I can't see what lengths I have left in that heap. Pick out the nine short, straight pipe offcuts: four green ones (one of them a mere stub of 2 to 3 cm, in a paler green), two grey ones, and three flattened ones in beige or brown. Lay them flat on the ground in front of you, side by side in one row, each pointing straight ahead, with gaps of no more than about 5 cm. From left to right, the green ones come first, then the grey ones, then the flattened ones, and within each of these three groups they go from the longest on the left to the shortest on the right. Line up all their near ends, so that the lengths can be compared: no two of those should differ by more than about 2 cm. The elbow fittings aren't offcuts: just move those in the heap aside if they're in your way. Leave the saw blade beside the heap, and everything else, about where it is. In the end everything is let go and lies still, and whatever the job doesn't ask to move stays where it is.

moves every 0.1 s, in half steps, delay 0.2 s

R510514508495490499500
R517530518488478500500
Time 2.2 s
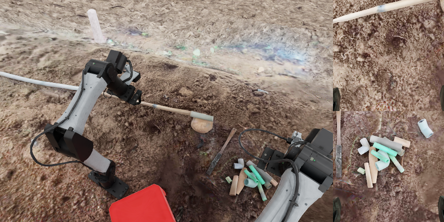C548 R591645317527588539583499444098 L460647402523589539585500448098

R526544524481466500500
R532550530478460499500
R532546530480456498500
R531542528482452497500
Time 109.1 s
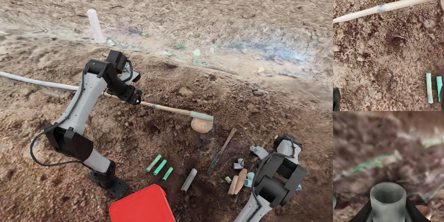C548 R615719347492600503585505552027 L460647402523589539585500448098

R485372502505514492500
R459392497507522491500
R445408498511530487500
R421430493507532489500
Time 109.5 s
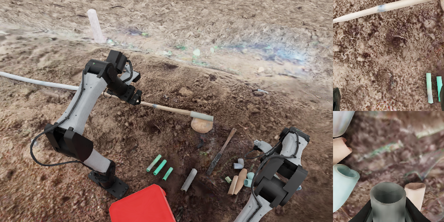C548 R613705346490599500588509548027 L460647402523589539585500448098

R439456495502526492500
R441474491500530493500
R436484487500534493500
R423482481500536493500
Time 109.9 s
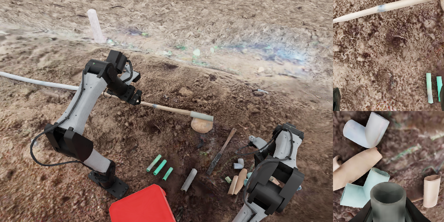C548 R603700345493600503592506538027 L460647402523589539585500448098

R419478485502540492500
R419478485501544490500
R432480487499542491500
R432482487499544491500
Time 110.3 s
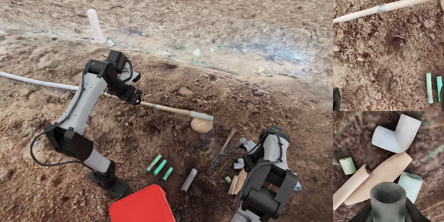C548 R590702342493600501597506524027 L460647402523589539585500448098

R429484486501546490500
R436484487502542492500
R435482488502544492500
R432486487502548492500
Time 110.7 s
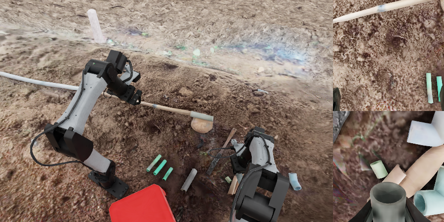C548 R575703338494600499600506504027 L460647402523589539585500448098

R436486490502544492500
R434486491502544492500
R432488487504546491500
R432490487504544491500
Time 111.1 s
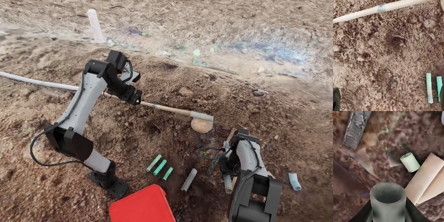C548 R564703336495600497599505485027 L460647402523589539585500448098

R432496487504544491500
R433502489503546493500
R439502488503542493500
R443514490503542493500
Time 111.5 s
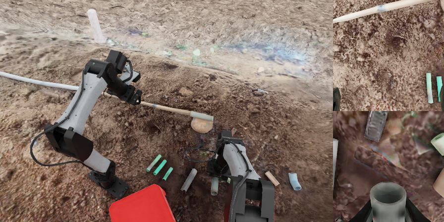C548 R552705334496600496595503470027 L460647402523589539585500448098

R449520493505538492500
R463516492503532493500
R481520495503524493500
R494526501506518494500
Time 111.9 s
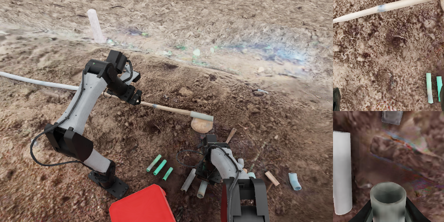C548 R541711331497600495589501454027 L460647402523589539585500448098

R497528499503512493500
R498520497500508496500
R499518498500506496500
R501516502501504495500
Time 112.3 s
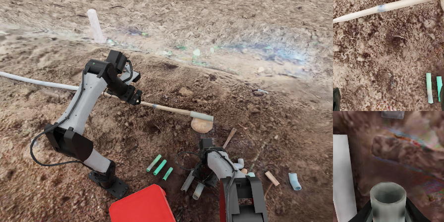C548 R540715331497600497585501448027 L460647402523589539585500448098

R500516500
R502514499
R500510500
R500510500
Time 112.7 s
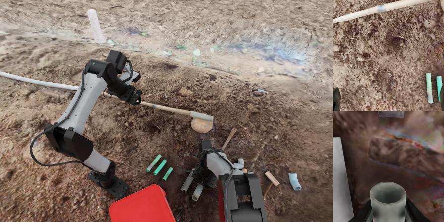C548 R540718331497600497584501446027 L460647402523589539585500448098

R500512500
R500508500
hold
hold
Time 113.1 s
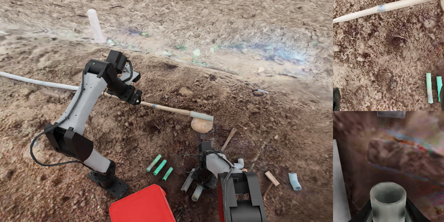C548 R540720331497600497584501446027 L460647402523589539585500448098

hold
hold
hold
R504498502
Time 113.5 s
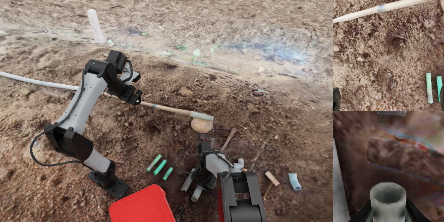C548 R540721331497600497584501446027 L460647402523589539585500448098

R503498501
R503498501
hold
hold
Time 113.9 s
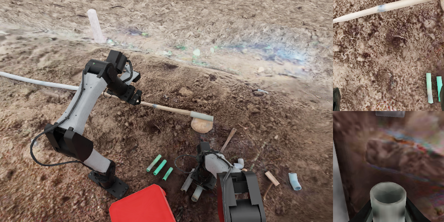C548 R540721331499600497584499446027 L460647402523589539585500448098

R498504501
R496510505
R495510503
R497514499
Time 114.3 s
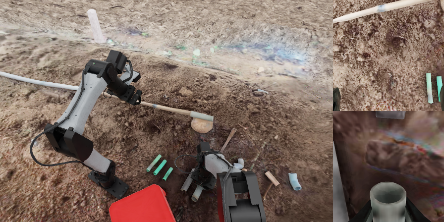C548 R540721332499600498584500446027 L460647402523589539585500448098

R498518497
R500516496
R500516496
R499516498
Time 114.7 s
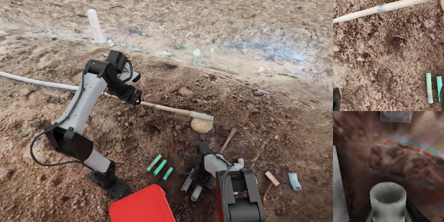C548 R540723332499600499584500446027 L460647402523589539585500448098

R499514498
R500516496
R500518496
R500500500500500500500
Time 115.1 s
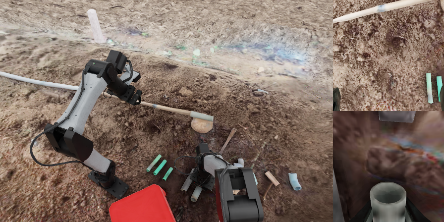C548 R540725332499600499584500446027 L460647402523589539585500448098

hold
R500498500
hold
R500494500
R500494500
R498492501
R500492500
R498492501500500500514
R499492503500500500511
R499492503503500501506
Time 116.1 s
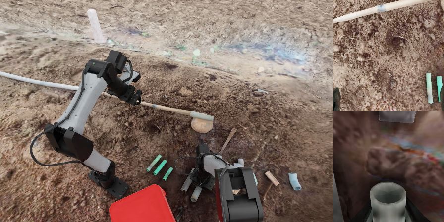C548 R539725332499600499584500446031 L460647402523589539585500448098

R504492502
R503492501
R502492499
R501462513
R500430528
R506398538507494503500
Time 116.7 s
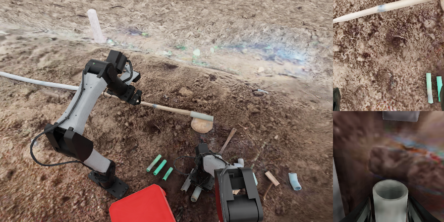C548 R539725331499600497584499446038 L460647402523589539585500448098

R512380544516488504500
R539396530516478507500
R562416526517472509500
R572436520513466511500
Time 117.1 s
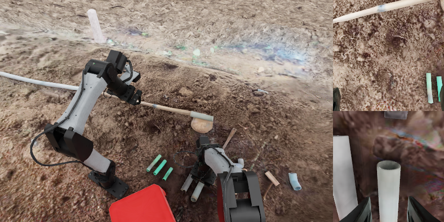C548 R541711333499600495586498449038 L460647402523589539585500448098

R574448514513460511500
R577454517514454512500
R573458517514456512500
R574460519515454514500
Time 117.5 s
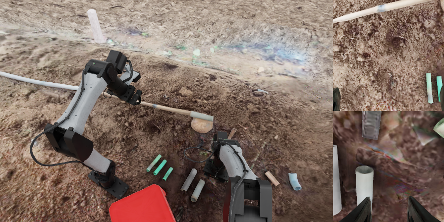C548 R553706333497600496591501458038 L460647402523589539585500448098

R576466518515452514500
R570474516513454513500
R570476516510452513505
R572474520511452514505
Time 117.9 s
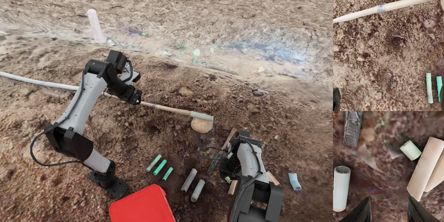C548 R568701334492600499597508477038 L460647402523589539585500448098

R569474522512456512500
R572474522514456512500
R573472521514454512500
R571474521514458512500
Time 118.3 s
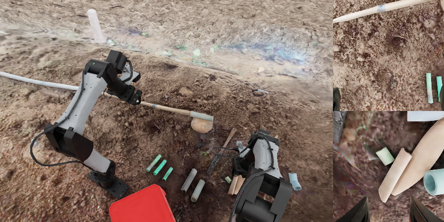C548 R580699335487599498599513495042 L460647402523589539585500448098

R574476519514458512500
R577476519514456512500
R574478519514460512500
R576478518515460510506
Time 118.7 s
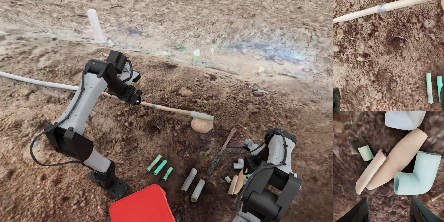C548 R592696336482598497597519514042 L460647402523589539585500448098

R580476517516460511506
R566480517515468510500
R568484516520468502500
R570484516526466496500
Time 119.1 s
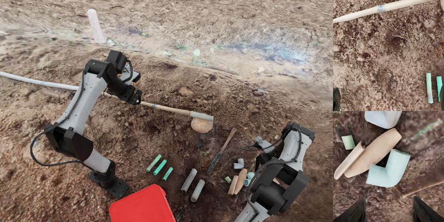C548 R605694338478597496593522530048 L460647402523589539585500448098

R584484515528464493500
R590490509527464491500
R560494506519474496500
R554506505515480498500
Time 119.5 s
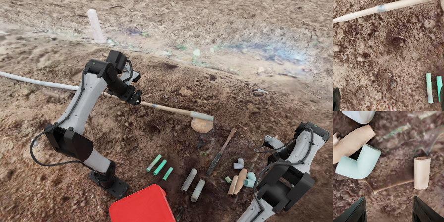C548 R616692340483598502589515544048 L460647402523589539585500448098

R555512509512486497500
R550514505511492498500
R538522501507496503500
R526524501505496504500
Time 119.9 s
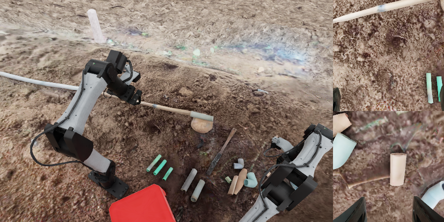C548 R626695341487599506585508552048 L460647402523589539585500448098

R522526501503496505500
R516518500503498505500
R512516497503500505500
R510512497
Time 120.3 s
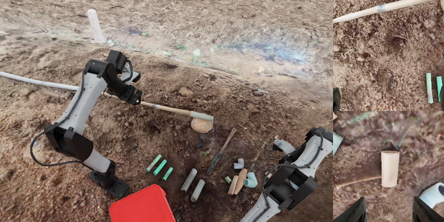C548 R629699342485599505584509553048 L460647402523589539585500448098

R507512496503500505500
R506518494500500507500
R506520494500500507500
R507520496501500506500
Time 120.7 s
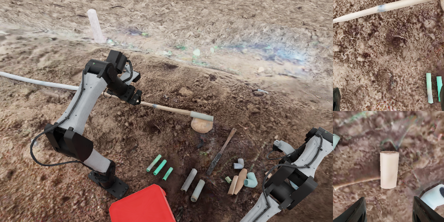C548 R629701342485599505584511553048 L460647402523589539585500448098

R505512497501500506500
R505506497
R507506496
R507502496
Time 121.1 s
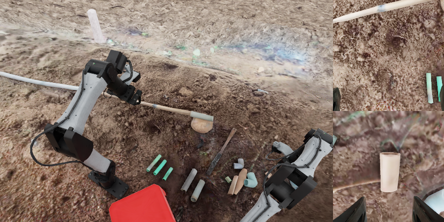C548 R629704341482598503584514553048 L460647402523589539585500448098

R507498496
R507496496
R507496496
R507498496
R507498496
R507498496
R507496496
R507498496
R507498496
R507498496
R507496496
R507498496
R507498496
R507498496
R507498496
R507498496
R507498496
R507498496
R507496496
R507498496
R507498496
R505498497
R507514496503500505500
R507530496500502507500
R503554493496502512500
R500568493495504515500
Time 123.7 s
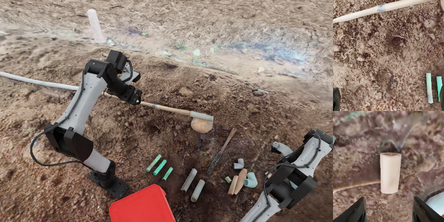C548 R629706341481598502583515553048 L460647402523589539585500448098

R503554493496504512500
R501542495497504511500
R502538496498504508500
R501532497500504507500
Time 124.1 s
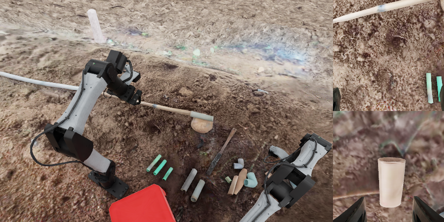C548 R628715341476597497582522552048 L460647402523589539585500448098

R503522498500504504500
R501520497500504504500
R497524495500502507500
R494530494498502508500
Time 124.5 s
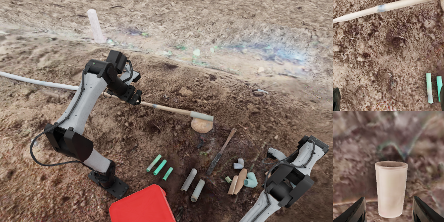C548 R628718341475597496582524551048 L460647402523589539585500448098

R491530493498502508500
R492526495500502507500
R493524492500502507500
R494520494500502507500
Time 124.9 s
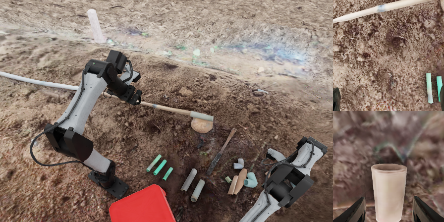C548 R628721340474596496582525551048 L460647402523589539585500448098

R494516494501502506500
R496512498
R495508496
hold
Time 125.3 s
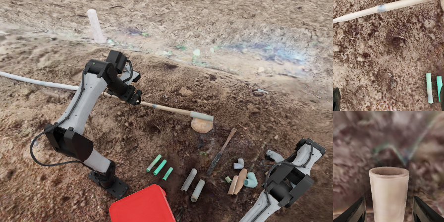C548 R627724340473596495582526551048 L460647402523589539585500448098

hold
hold
hold
hold
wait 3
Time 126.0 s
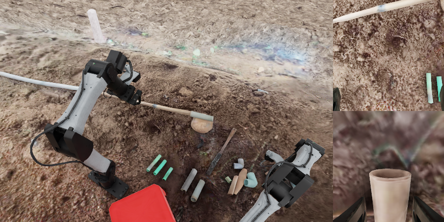C548 R627724340472596496582526551048 L460647402523589539585500448098

hold
R501504497
R501504497
hold
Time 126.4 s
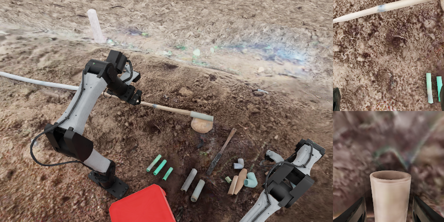C548 R627724340471596497582526551048 L460647402523589539585500448098

hold
hold
R502500499499500498494
R502500499499500498494
R502498499499500498488
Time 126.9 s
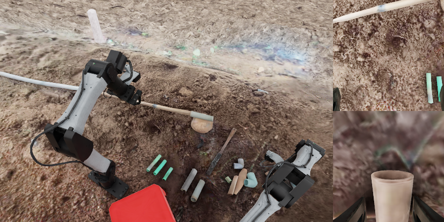C548 R626724340471596496582527550045 L460647402523589539585500448098

R502498499499500498488
R502498499499500498488
R502498499499500498488
R502498499499500498488
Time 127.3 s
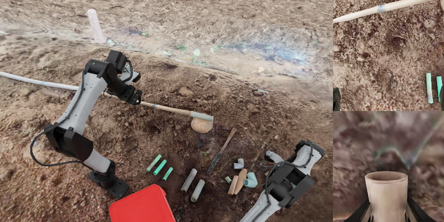C548 R626724340471596496582527550032 L460647402523589539585500448098

R502498499499500498494
R502498499499500498494
R502498499499500498494
R502498499499500498504
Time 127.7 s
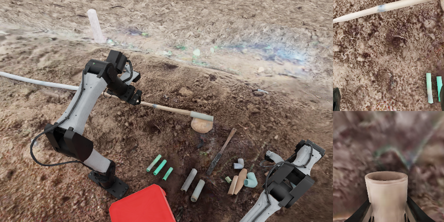C548 R626724340471596496582527550032 L460647402523589539585500448098

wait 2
R512470509
R518444515503500493500
R522454522507502491500
R513476513506502494500
R503494505
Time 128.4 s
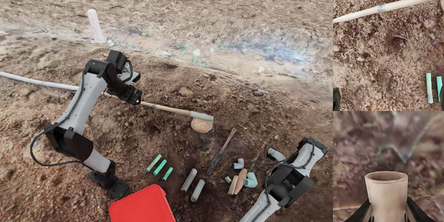C548 R628719341472596497582525550032 L460647402523589539585500448098

R500500504
R500500504
R500500504
R500500504
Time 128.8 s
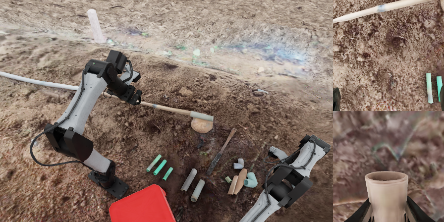C548 R629717342474597498583523551032 L460647402523589539585500448098

R500500504
R500500504
R500500504
R500500504
R500502504
hold
